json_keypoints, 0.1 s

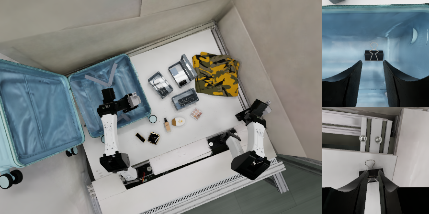R 99 -493 39, -4 -50 -86, -99 -12 11, 20. L 435 155 111, 4 -67 -74, -100 0 -6, 39. Camera 278 28 1061, 7 -3 -100, -36 -93 0
{"right": {"points": [103.6, -432.5, 142.1, 118.8, -490.8, 36.4, 79.7, -495.3, 40.7]}, "left": {"points": [429.3, 235.8, 199.7, 405.1, 155.4, 109.1, 464.1, 155.3, 112.7]}}

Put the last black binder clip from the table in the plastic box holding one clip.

{"right": {"points": [111.8, -420.5, 175.4, 119.5, -479.6, 70.5, 94.5, -482.4, 73.3]}, "left": {"points": [429.3, 235.9, 199.8, 404.8, 155.5, 109.1, 464.6, 155.4, 112.8]}}
